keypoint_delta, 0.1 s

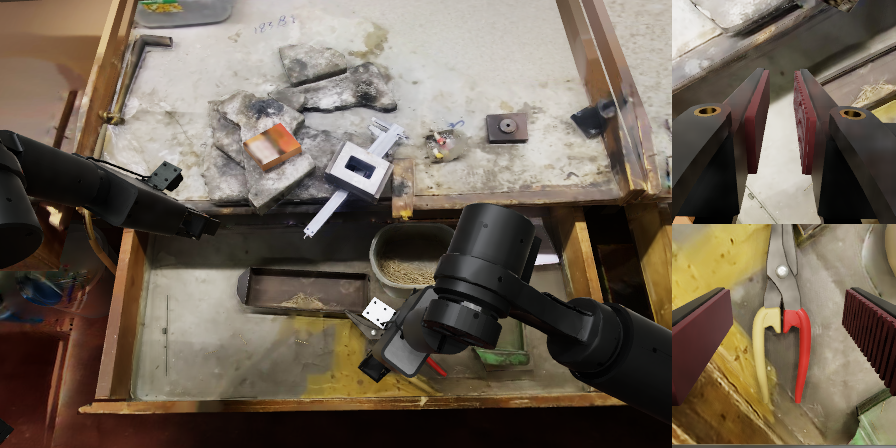R 45 721 175, -10 97 21, 61 -11 79, 66. L -215 603 310, 20 94 29, 86 -2 -51, 15. Camera 656, -4 89 45, 100 4 0

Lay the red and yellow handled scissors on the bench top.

R498506501504498507495500493 L500500500497500503504500498
